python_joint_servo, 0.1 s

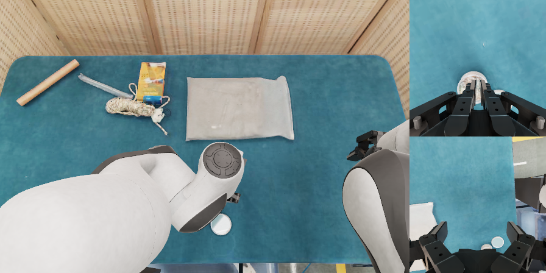R joints 1 -41 -1 -152 0 112 46, 334 -247 316, 2 1 -100, -100 1 -2, 85. L joints -5 1 -31 -158 1 159 -69, 310 16 68, -1 0 -100, -23 -97 0, 7. Camera 164 23 869, 37 6 -93, 15 -99 0
right.servo_j([0.019, -0.722, -0.012, -2.659, 0.001, 1.957, 0.797])
right.gripper.move(0.085)
left.servo_j([-0.094, 0.018, -0.545, -2.759, 0.015, 2.767, -1.212])
left.gripper.move(0.007)

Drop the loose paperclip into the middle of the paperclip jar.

left.servo_j([-0.100, -0.021, -0.556, -2.823, -0.026, 2.803, -1.184])
left.gripper.move(0.000)
